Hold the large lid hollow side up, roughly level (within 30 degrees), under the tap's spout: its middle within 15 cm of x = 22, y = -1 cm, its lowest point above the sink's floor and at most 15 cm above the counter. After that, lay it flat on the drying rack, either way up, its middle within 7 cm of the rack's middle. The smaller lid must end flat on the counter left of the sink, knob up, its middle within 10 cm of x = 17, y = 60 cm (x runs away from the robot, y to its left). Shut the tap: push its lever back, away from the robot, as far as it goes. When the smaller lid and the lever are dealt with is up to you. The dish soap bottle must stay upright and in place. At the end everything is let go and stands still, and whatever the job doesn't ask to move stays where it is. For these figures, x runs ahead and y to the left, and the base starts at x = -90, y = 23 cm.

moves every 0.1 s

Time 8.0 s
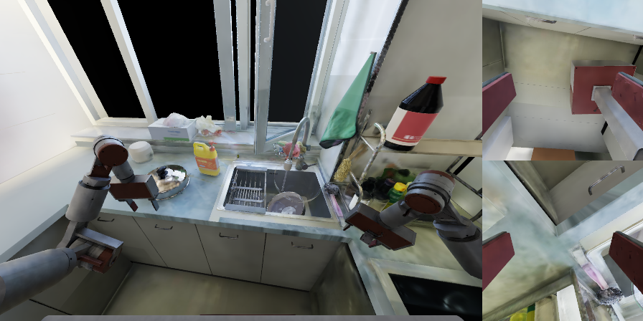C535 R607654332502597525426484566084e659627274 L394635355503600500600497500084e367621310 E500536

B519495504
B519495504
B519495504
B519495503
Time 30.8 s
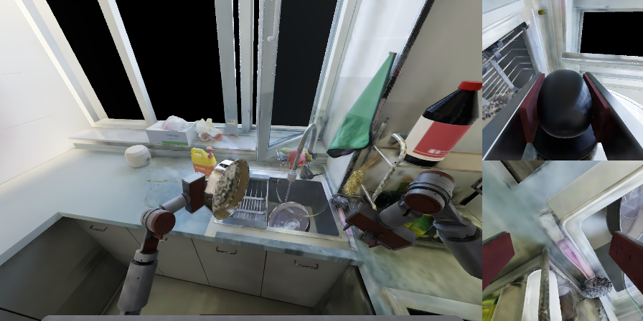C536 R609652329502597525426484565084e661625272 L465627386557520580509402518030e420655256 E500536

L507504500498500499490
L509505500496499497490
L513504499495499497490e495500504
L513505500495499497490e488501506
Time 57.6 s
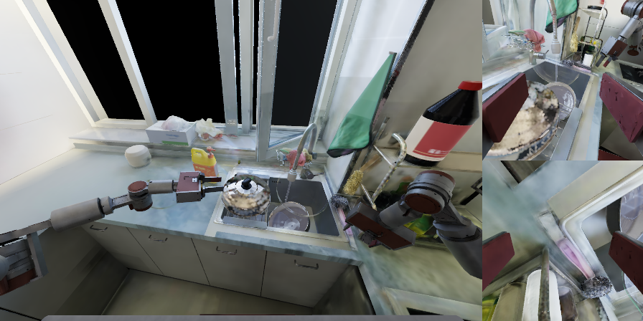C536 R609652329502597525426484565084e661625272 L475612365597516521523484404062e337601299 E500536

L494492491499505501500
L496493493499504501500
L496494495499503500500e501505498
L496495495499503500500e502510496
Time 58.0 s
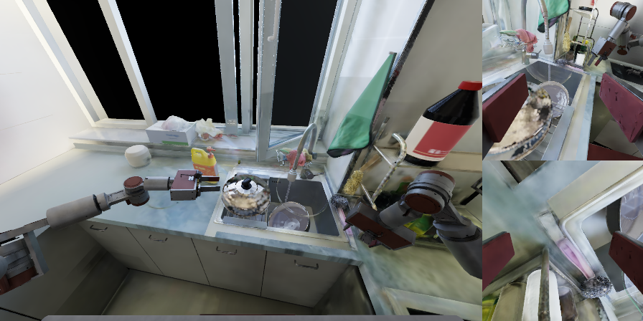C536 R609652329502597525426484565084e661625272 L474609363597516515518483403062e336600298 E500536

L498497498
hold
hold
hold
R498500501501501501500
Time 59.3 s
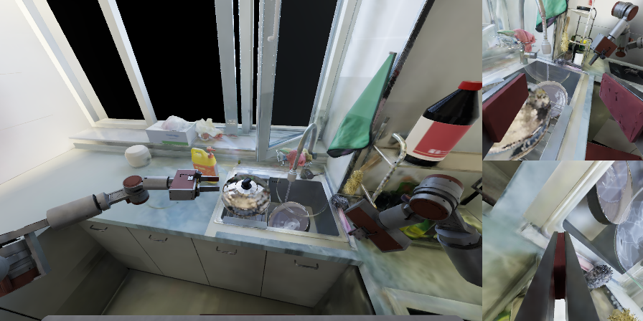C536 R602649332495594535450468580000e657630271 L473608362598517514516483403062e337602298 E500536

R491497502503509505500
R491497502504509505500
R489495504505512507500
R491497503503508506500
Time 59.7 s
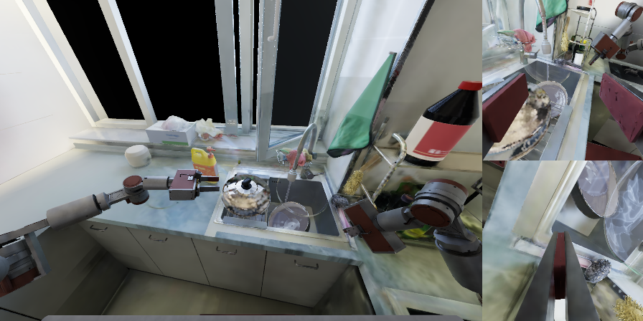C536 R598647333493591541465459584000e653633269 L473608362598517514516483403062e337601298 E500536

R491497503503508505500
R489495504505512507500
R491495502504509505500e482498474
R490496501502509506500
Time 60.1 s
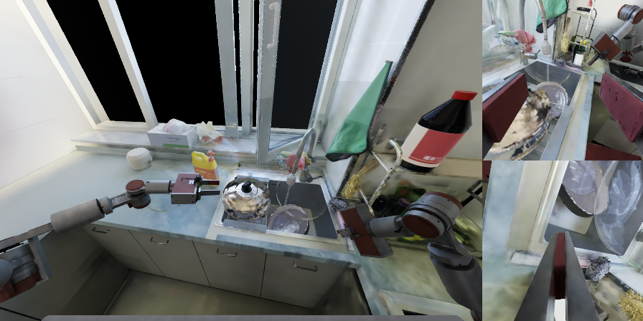C535 R594652340491588547482453586000e647639266 L473613367598517513516483403062e338604302 E500536

R494495500503506504500 L500503499
R493495500504507504500 L500507499
R493496500503508504500e483491471 L500508500
R490495500504509505500e482490471 L500508499
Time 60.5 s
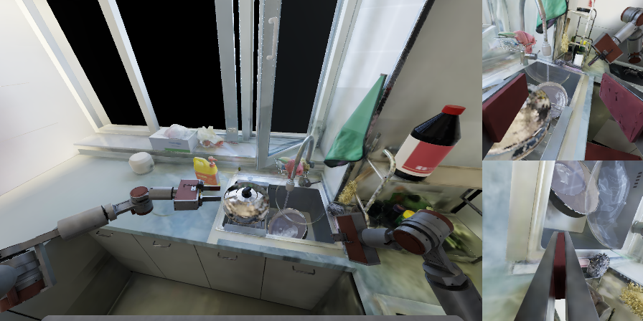C534 R591660340492585552494448585000e641645254 L473621368598517512515483403062e339609303 E500536

R489493503505512507500 L500509499
R491495502503509505500 L500510499
R491495502503509505500 L500510499e505496496
R489494503505513508500 L500511500e506496496
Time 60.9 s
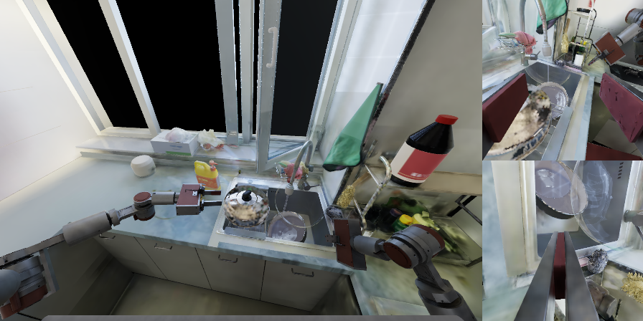C535 R587665340493580559515442580000e634650243 L474629366598517513516483403062e342613297 E500536

R493495501503509505500 L500507500
R494495502502509505500 L500507500
R492494504504513508500e471502482 L500508500
R494493504504514509500e470501480 L500506499
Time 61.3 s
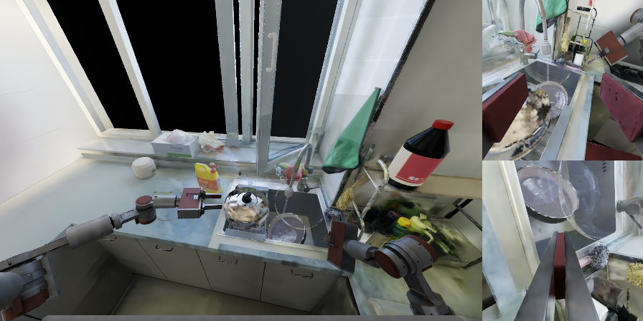C535 R586673339496576564534441573000e626660234 L476640364598517513516483403062e345622295 E500536

R496493504503515510500 L500505499
R499492504503515510500 L500504500
R499492505503515510500 L500503500
R499492505503515509500 L500503500
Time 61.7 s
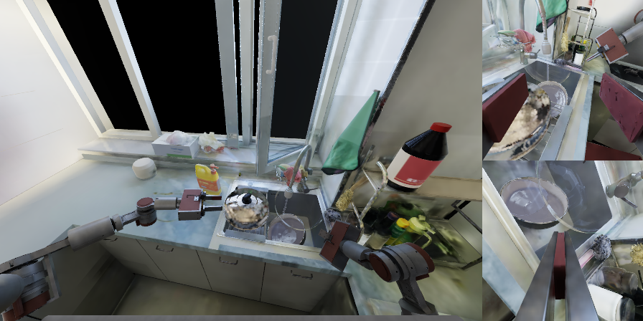C535 R586672341500573568556444561000e616663229 L476642364598517513516483403062e346623294 E500536

R498493505503515510500 L500503500
R500492505503516510500
R500492504503516509500e437499485 L500502500
R498492504503515510500e437496486
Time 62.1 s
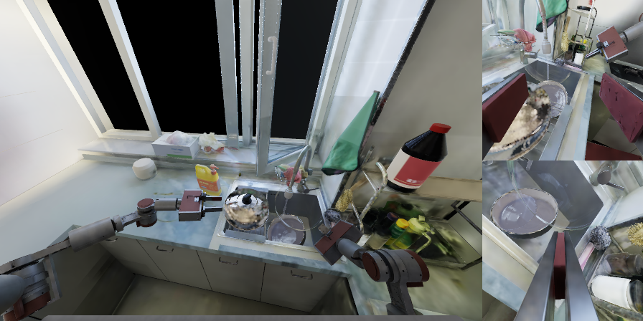C535 R585668344507570571578452540000e595663225 L476643363598517513516483403062e346623293 E500536

R498494504503515511500
R499493505503515510500
R499492505503515509500
R500492505503515509500
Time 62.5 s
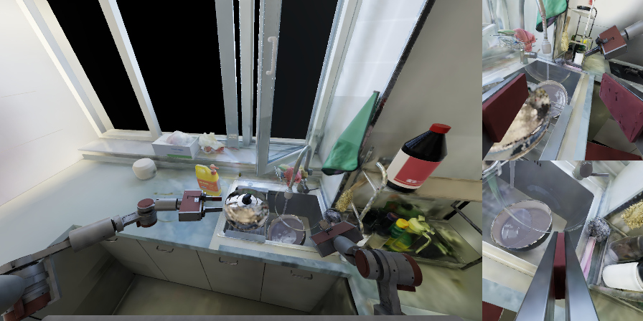C535 R585666346513568573590461520000e580661224 L476643363598517513516483403062e346623293 E500536

R499493505503515510500e483498507
R499493505503516510500e489499509
R500492505503515509500
R500492505503515509500
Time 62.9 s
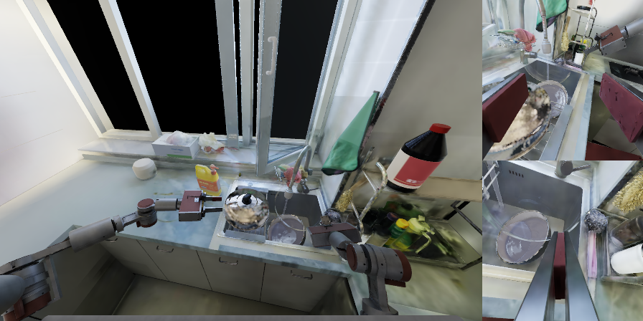C535 R585662348521567571597476493000e571659227 L476643363598517513516483403062e346623293 E500536

R500493505503515510500e492499513
R500492505503515509500e501502516
R501491505503515508500
R500492506504515509500
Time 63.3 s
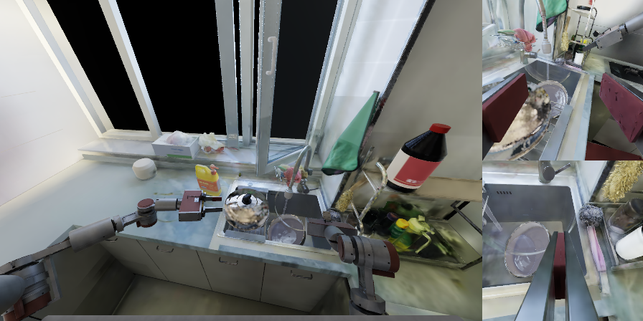C535 R586660350528566569595489472000e567658232 L476643363598517513516483403062e346623293 E500536

R501493506504515510500e498500518
R502492508504514510500e507503523
R504491509504514508500
R504492510504515509500
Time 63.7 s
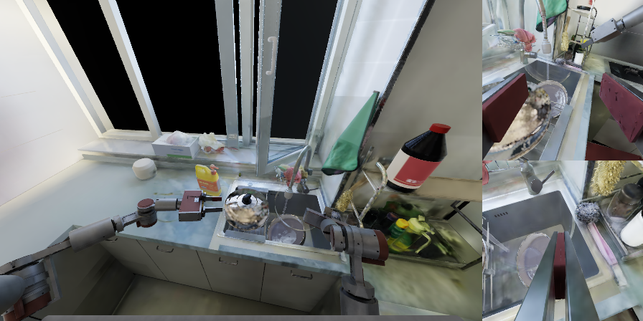C535 R587656354534567566585508448000e565657240 L476643363598517513516483403062e346623293 E500536

R504492511504514509500e505500525
R502495507503508505500e521507522
R504495507503508504500
R505494509504512508500
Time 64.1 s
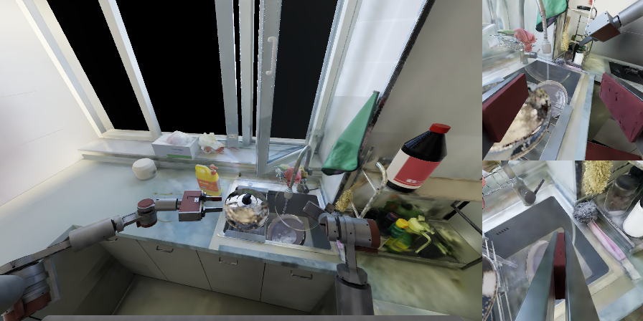C535 R588654357538567564574519436000e567657247 L476643363598517513516483403062e346623293 E500536

R502495507502508505500e513502520
R502495507503508505500e520504524
R506493510505513508500
R504495507502508505500
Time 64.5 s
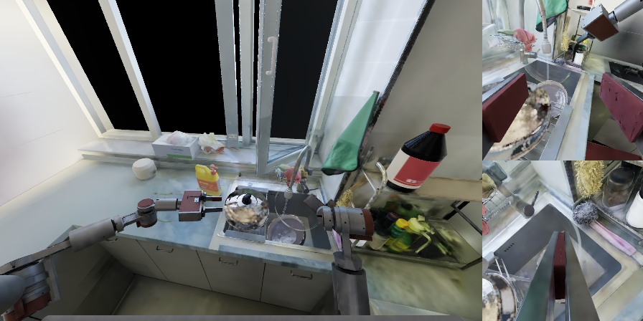C535 R590652361541567562562529427000e569656254 L476643363598517513516483403062e346623293 E500536

R503495507502508505500e511499520
R504493510504513508500e514498526
R504494507503508504500
R503495507503508505500
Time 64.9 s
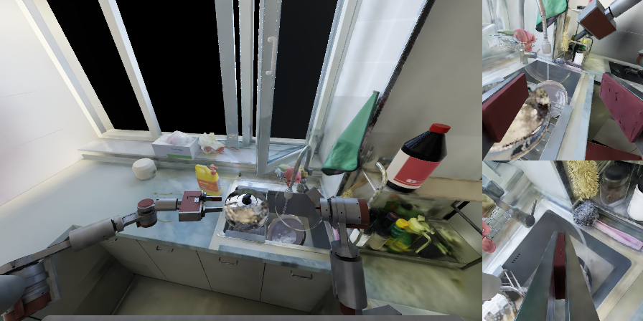C535 R591650364544569558547538420000e572655263 L476643363598517513516483403062e346623293 E500536

R504494510504512508500e505495522
R503495507503508505500e514498520
R505495507502508504500
R505495510503511507500
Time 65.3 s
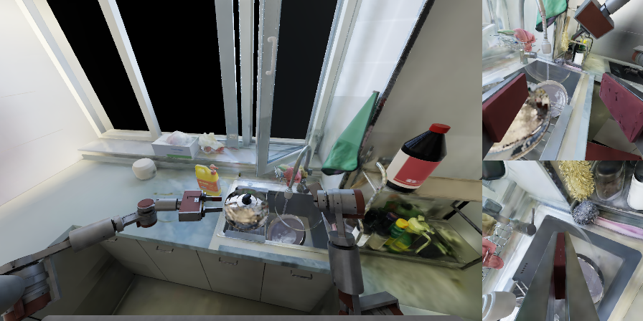C535 R593649367546570554530545416000e573653270 L476643363598517513516483403062e346623293 E500536

R503495507503508505500e508496516
R504498507502505504500e516499516
R508501511501504504500
R508501512501504503500
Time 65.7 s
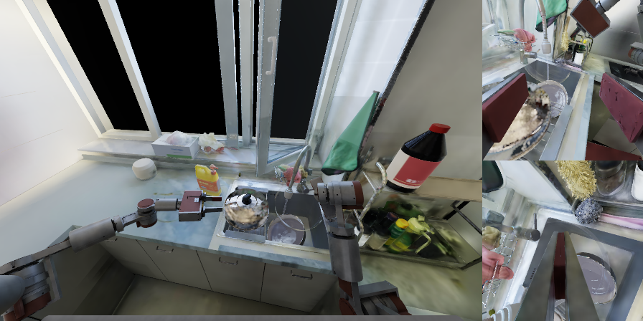C535 R594648370545572553521549415000e576651275 L476643363598517513516483403062e346623293 E500536

R507500510501504503500
R507501510500502503500e513498513
R507503511e518498513
R509503511499501501500
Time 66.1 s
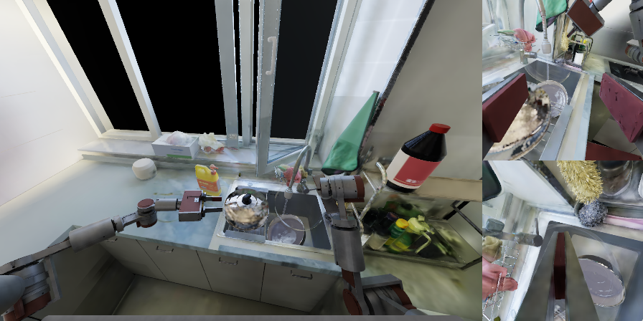C535 R599650376545574551516550415000e580650280 L476643363598517513516483403062e346623293 E500536

R509503510
R508503511500501501500
R508504511500501502500
R505502506e509499506
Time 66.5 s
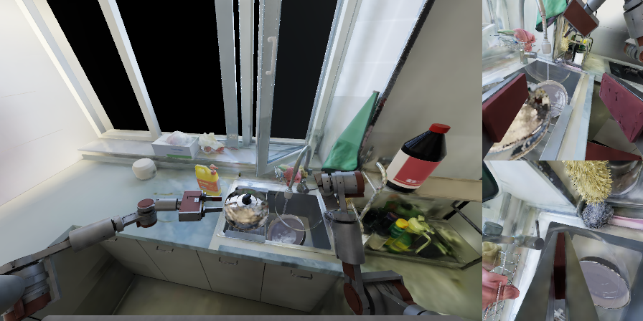C535 R601651380543575550513550414000e582648282 L476643363598517513516483403062e346623293 E500536

R505502506e510499506
R507504510499499501500
R507505510
R508505510
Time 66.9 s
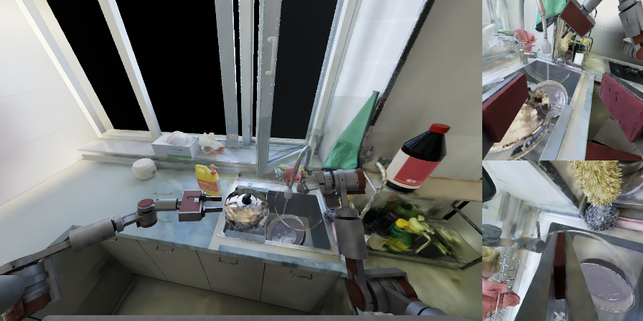C535 R603653383542576550513549414000e585648284 L476643363598517513516483403062e346623293 E500536

R508505510499500501500
R508504510
R507504511499499501500
R507506510
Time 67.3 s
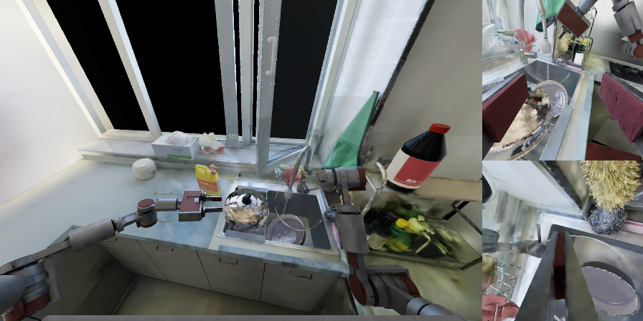C535 R607655387541577549513548413000e587647287 L476643363598517513516483403062e346623293 E500536

R506506510499500501500
R506506510498500501500
R506506511
R506506510499499501500
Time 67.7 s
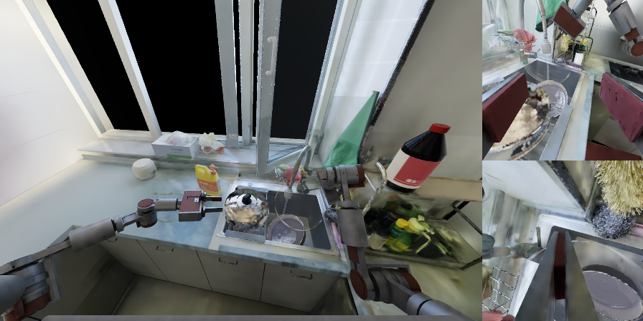C535 R610659392539579548513546412000e589645289 L476643363598517513516483403062e346623293 E500536

R506506509
R505506509499500501500
R504506508
R504505508499500501500
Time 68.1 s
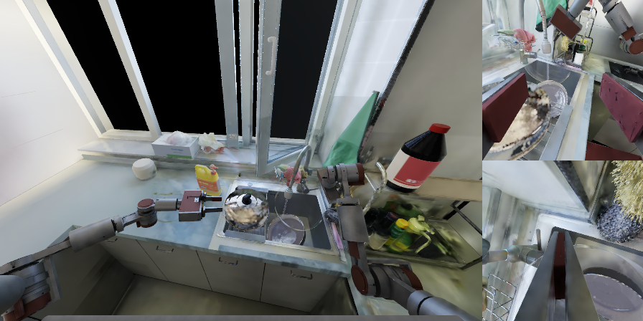C535 R612662396538580547513545412000e591644291 L476643363598517513516483403062e346623293 E500536

R503506507
R502505506499499501500
R502504505
R503503505
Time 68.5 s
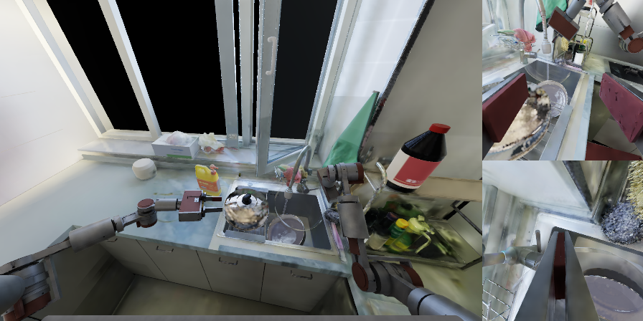C535 R613664398537581546513544411000e592643293 L476643363598517513516483403062e346623293 E500536

R502502503499500500500
R501502503
R501503504
R501503503499500501500
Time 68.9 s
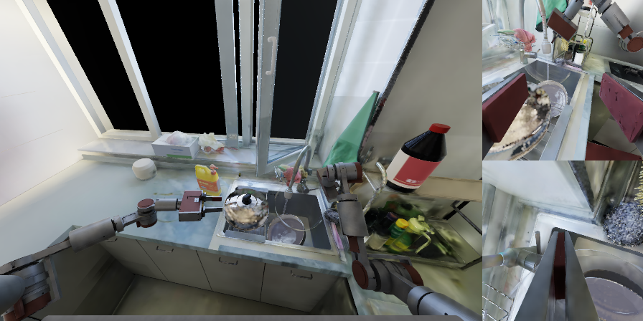C535 R613665400537581545513543411000e592642294 L476643363598517513516483403062e346623293 E500536

R501502503
R501502503
R501502503
R501501502
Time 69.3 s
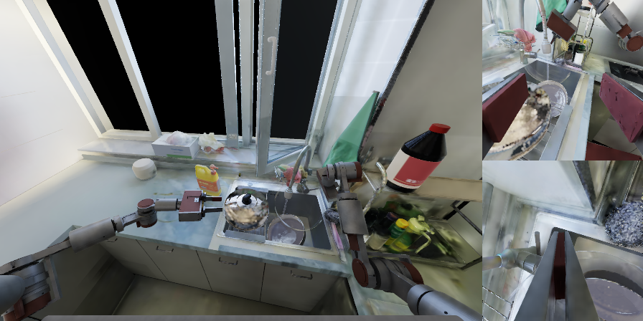C535 R614667401536582544513543411000e592641295 L476643363598517513516483403062e346623293 E500536

R501501502
R501502502
R501501502
R501501501499500501500
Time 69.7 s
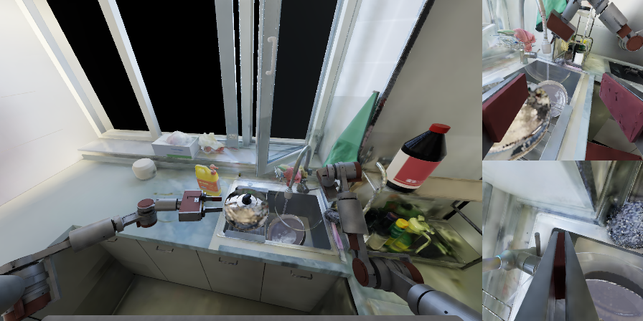C535 R614667402536582544513543410000e592641295 L476643363598517513516483403062e346623293 E500536

R501501501
R501501502
R500501502
R500501502
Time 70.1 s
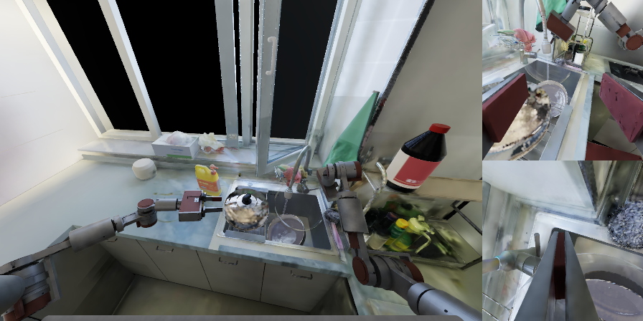C535 R615668402535583544513542410000e593640296 L476643363598517513516483403062e346623293 E500536

R501501502
R501501501
R501501501
hold
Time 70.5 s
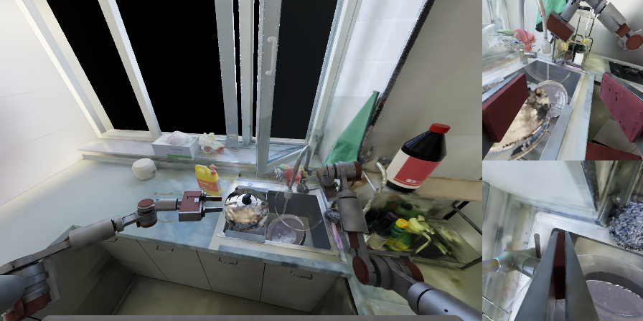C535 R615669403535583544513542410000e593640296 L476643363598517513516483403062e346623293 E500536

hold
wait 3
R500503503499500501500
R501505506498500501500
R501506508
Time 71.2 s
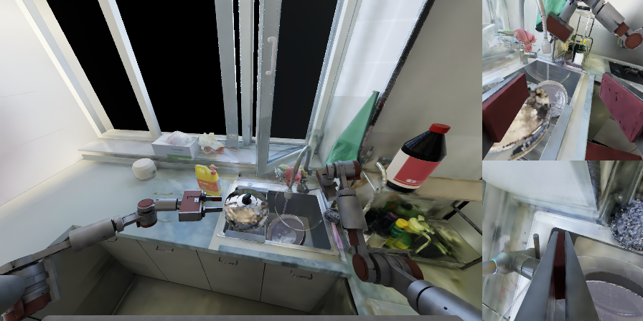C535 R615670405535584542512541410000e593639297 L476643363598517513516483403062e346623293 E500536

R502508509498499501500
R502509510
R502505507
R501505507498500501500
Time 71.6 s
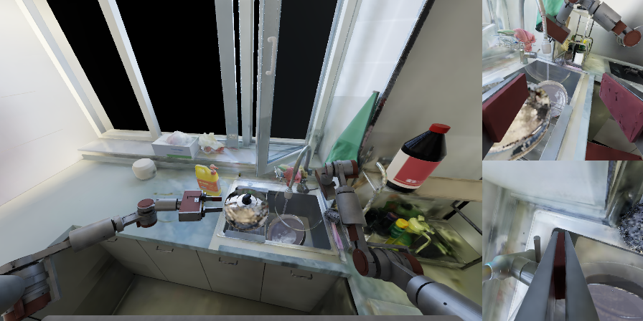C535 R616674408533585541513539409000e594636300 L476643363598517513516483403062e346623293 E500536

R501508509
R502507509499500501500
R501505507
R501505506498500501500
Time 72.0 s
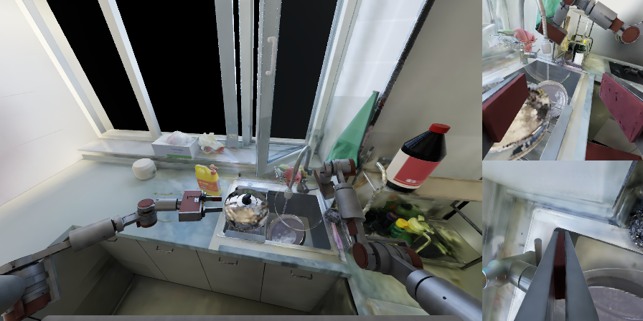C535 R616677412532587539512537408000e595633303 L476643363598517513516483403062e346623293 E500536

R501506506
R501505507498500501500
R500504505
R501502505499501501500
